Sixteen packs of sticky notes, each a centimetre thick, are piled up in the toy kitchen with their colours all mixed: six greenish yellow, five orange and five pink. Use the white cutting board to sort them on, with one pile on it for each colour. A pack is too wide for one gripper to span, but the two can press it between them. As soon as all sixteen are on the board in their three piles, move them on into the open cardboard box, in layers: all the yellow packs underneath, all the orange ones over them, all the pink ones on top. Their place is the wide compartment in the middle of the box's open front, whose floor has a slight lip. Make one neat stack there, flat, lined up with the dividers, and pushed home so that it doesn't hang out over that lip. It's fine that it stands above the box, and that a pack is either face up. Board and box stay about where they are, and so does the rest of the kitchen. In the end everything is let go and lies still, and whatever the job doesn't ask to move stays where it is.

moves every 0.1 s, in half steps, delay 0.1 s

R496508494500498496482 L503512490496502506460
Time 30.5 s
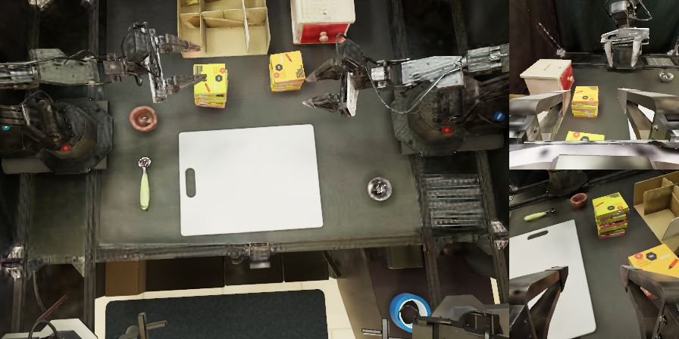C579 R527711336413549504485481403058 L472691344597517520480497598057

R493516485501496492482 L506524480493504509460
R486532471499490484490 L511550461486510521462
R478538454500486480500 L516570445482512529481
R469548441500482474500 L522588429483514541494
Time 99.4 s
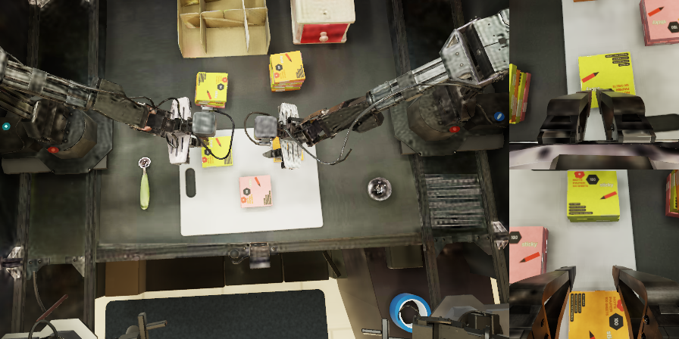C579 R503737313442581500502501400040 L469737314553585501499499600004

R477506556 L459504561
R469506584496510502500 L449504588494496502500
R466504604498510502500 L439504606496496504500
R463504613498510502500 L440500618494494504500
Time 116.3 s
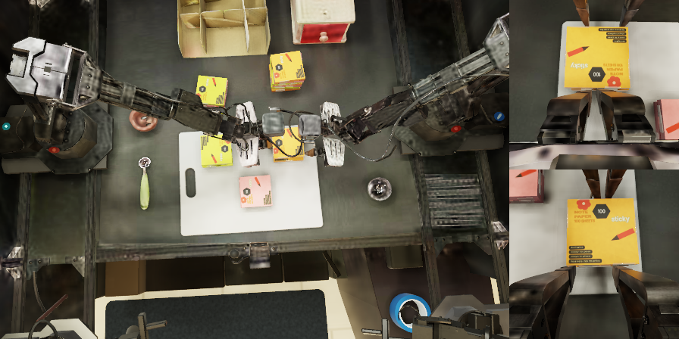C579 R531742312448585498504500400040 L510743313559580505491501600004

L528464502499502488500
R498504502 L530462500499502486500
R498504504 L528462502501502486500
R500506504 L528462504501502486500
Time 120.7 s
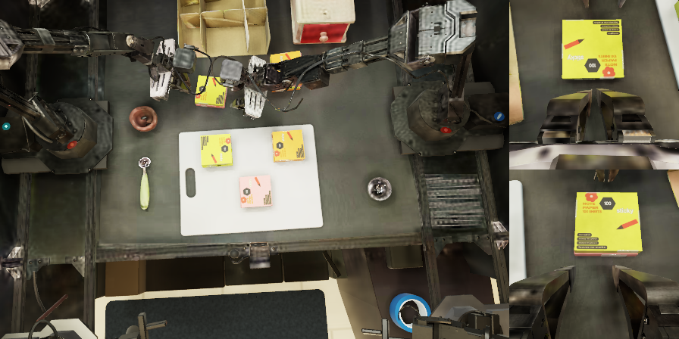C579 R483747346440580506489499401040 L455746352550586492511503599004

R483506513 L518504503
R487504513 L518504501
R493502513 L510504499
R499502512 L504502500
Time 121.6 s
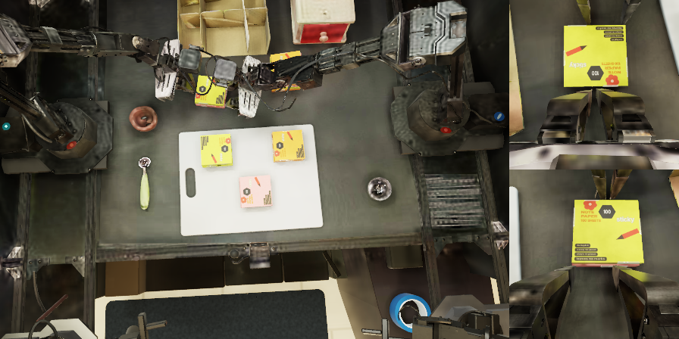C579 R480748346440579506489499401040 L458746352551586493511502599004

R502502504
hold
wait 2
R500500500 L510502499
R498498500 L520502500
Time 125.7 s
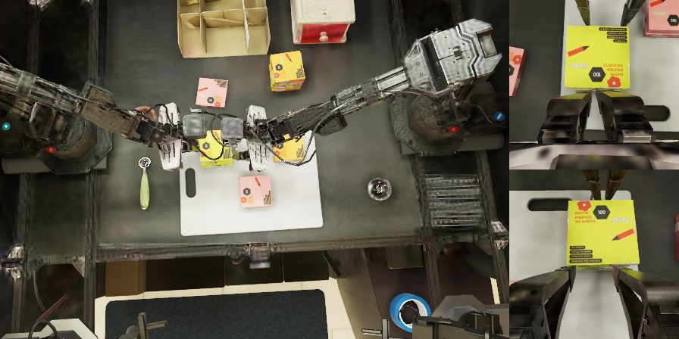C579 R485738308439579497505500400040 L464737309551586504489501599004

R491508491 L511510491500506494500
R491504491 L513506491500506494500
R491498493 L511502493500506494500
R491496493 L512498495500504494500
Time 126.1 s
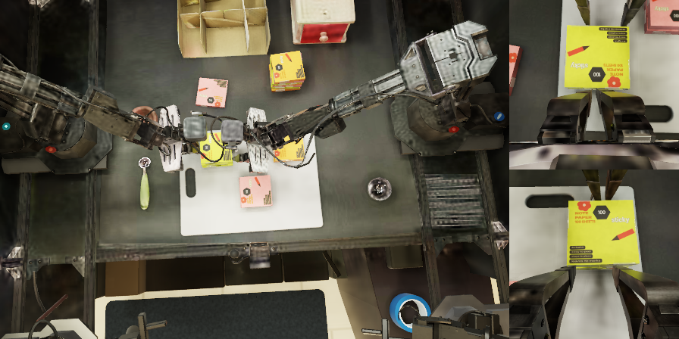C579 R485741308439579497504500400040 L464740309551586505489501599004

R498500494500498502500 L504502496502504498500
R505506492500496498500 L496506494502506500500
R511498493 L488506495
R517486493500498502500 L480504496
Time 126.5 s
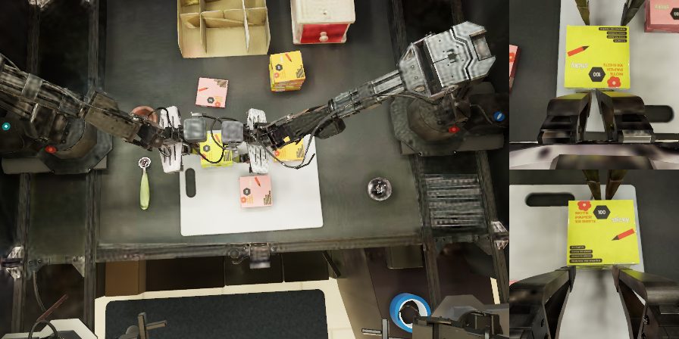C579 R485741307439579497505500400040 L464740308551586505490501599004

R526482498 L472498498
R530476496 L470486498
R516466495 L484474499
R503456490500498504500 L498466500502504498500
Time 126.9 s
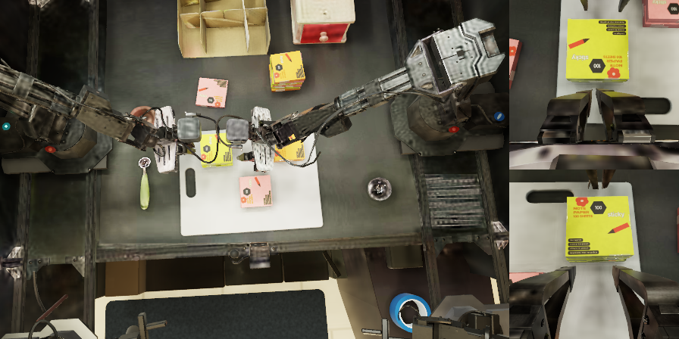C579 R488739308439579498504500400040 L460738308551586504490501600004

R501468514 L496478524502506500500
R499476534498504502500 L490486547502508500500
R497486566498508500500 L487494585500506500500
R497494592498512500500 L482500605498506502500
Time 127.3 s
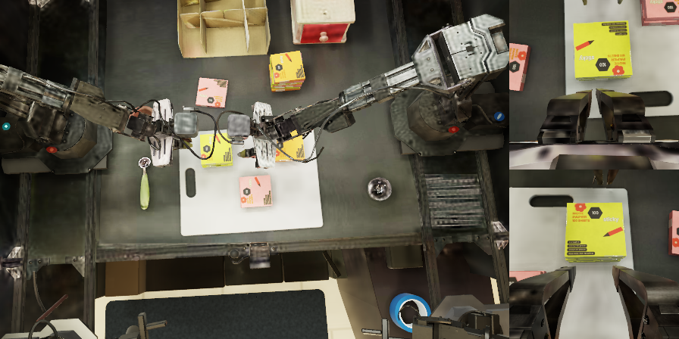C579 R488736311439579497505500400040 L459735312551586502497500600004

R491500608498516500500 L484500621496504500500
R487504613498518500500 L490496626494502500500
R486508605498516500500 L490502622494502500500
R486514599500514500500 L491508614494504500500
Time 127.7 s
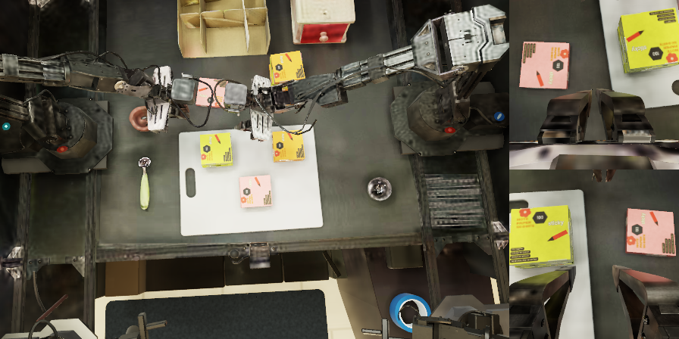C579 R486736329439579502497500400040 L457735332550587498505500600004

R490534581500512500500 L492530596496504498500
R490552569500510500500 L493548582496504498500
R498562548498506500500 L495556558
R503564534498504498500 L495554540496500500500
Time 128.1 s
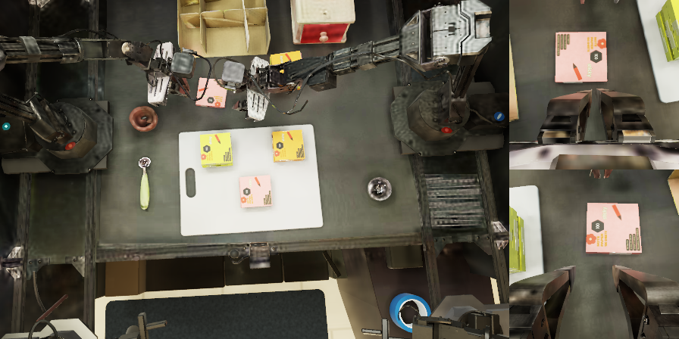C579 R485743343440580506490500401040 L455741348551586493510501599004

R496544520498504500500 L498540522
R493526509500502502500 L505524514
R486512505 L511514507
R480508502 L520508506
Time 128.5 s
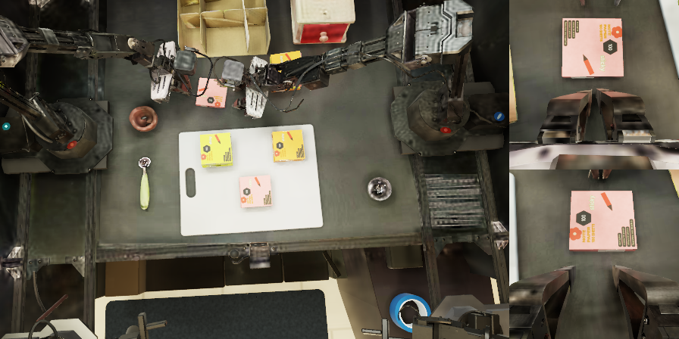C579 R484749346440580507488499401040 L456748351551586492510503599004

R480506502 L520506502
R482504503 L518504497
R488500501 L514500499
R496502500 L506500498
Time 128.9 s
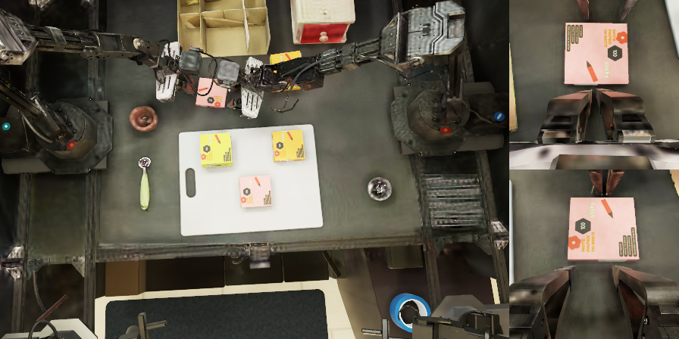C579 R481750347439579507489500401040 L458749352551586493509503600004

hold
hold
hold
R498500500 L514498497
R496498502 L528498496
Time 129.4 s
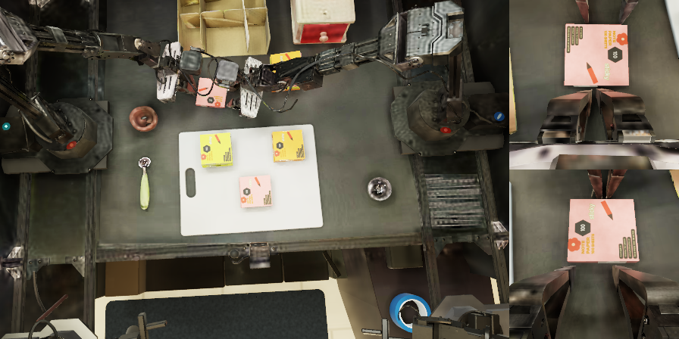C579 R481750347439579507488500401040 L459749352551586493509503600004

R494496500 L527496494502502498500
R490490499500500502500 L523492494
R482470501501498508500 L517486489502504496500
R474452500503498512500 L513482483502506496500
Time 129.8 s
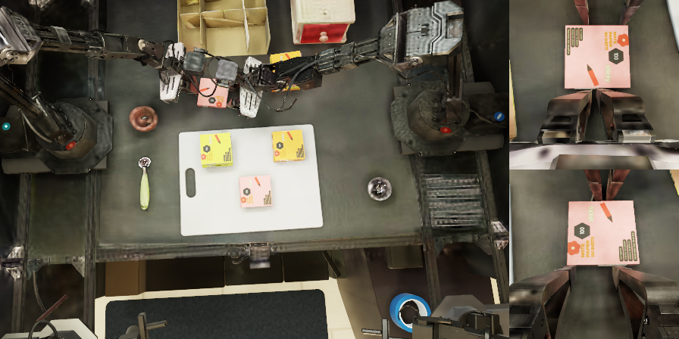C579 R481750347440580507488499401040 L460750352550586493509503600004

R478440498503498512500 L521466486502506494500
R480430494503498512500 L529448488503504492500
R494414477501498510500 L536428471503504492500
R509406461499496508500 L544412453503502490500
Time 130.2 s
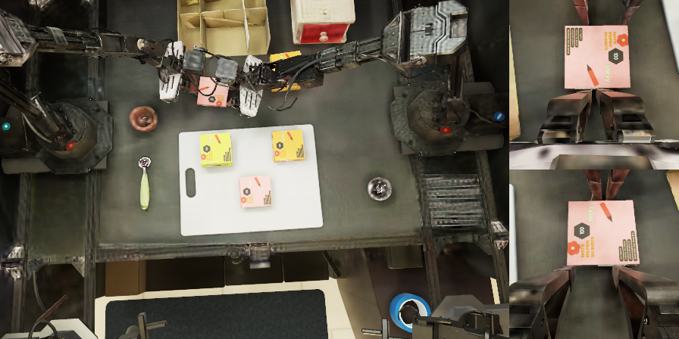C579 R481746347440580507488499401040 L461745351550586494507503600004

R522404431501494508500 L556404422505502488500
R529408414502492506500 L564406403505500486500
R539432391502488504500 L574428379505500486500
R546454381502488504500 L581448366505498484500
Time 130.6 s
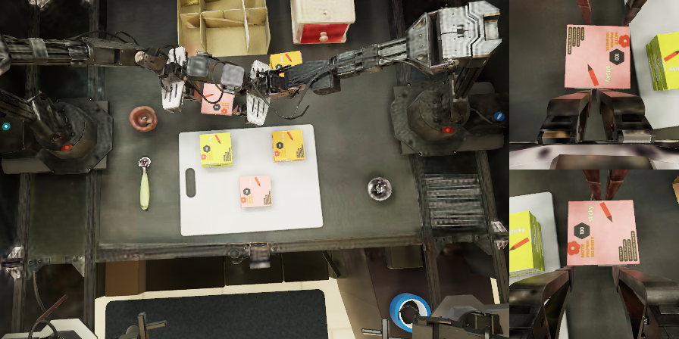C579 R487735333441581505490499400040 L467735337551586495503504600004

R548470375502488504500 L586464358505498484500
R550478374502486504500 L590464353503498482500
R550482378502486502500 L588470359503498482500
R547482383502488502500 L585470362503498482500
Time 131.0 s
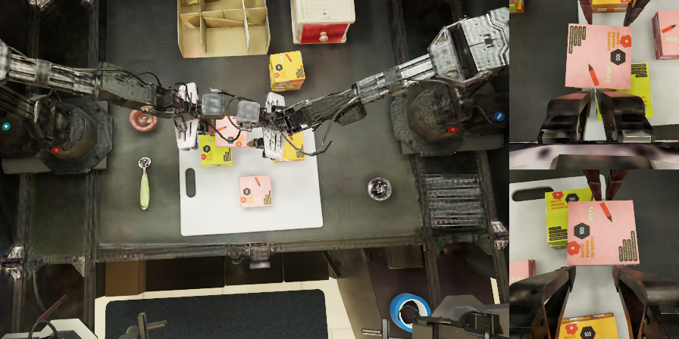C579 R496734312442581502495499400040 L475734316551586499496504600004

R540480397502490504500 L580470380505500482500
R532476404502490506500 L577468392503500484500
R522488424502492504500 L569472413503500486500
R515496437502494502500 L562476429501498486500
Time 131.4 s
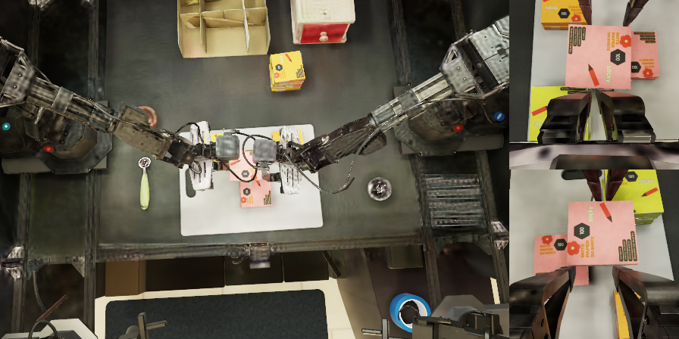C579 R506733291443582499501499400040 L485734293554584503492502600004

R511512459502496500500 L556484448501498486500
R508526473504496500500 L549494462501500488500
R501528486 L544496475499500488500
R496528498 L539496487499500488500
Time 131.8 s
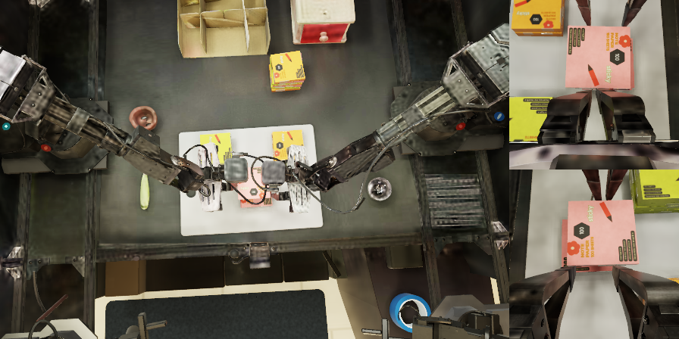C579 R509737283444583498503500400040 L488738285555584505490501600004

R492518505 L532492497499500490500
R491510509 L530486502499500490500
R491504511 L528478502499500490500
R491500511 L528474504497500490500
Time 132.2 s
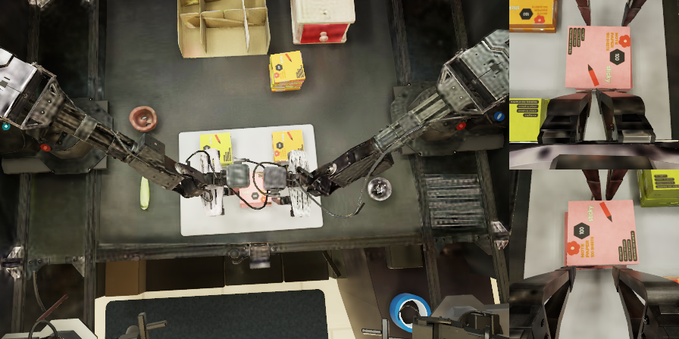C579 R510740282444583498503500400040 L489741284555584506490500599004

R489496511 L526472504497500490500
R489496511 L528472504499500490500
R489498511 L528470506497500490500
R489498513 L526474506499500490500
R491498513 L528472506499500490500
R489498513 L528472506499500490500
R491498513 L528472506499500490500
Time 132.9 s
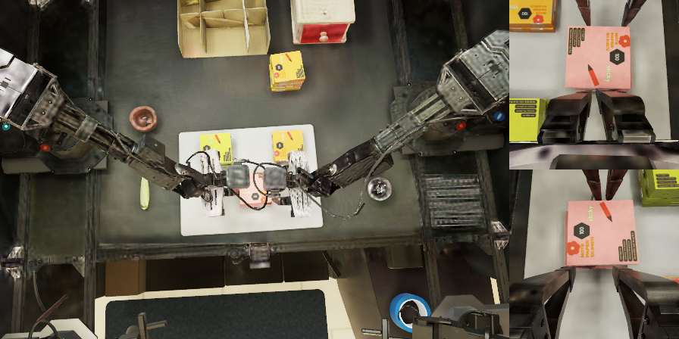C579 R510740282444583498504500400040 L489741284555584505490500599004

R491498513 L528472506499500490500
R489498513 L526472504499502490500
R489498515 L528472506499500490500
R489504511 L526480504499500490500
R489510509 L524486504499500492500
R489512507 L524488502499500492500
R489512507 L524488500499500490500
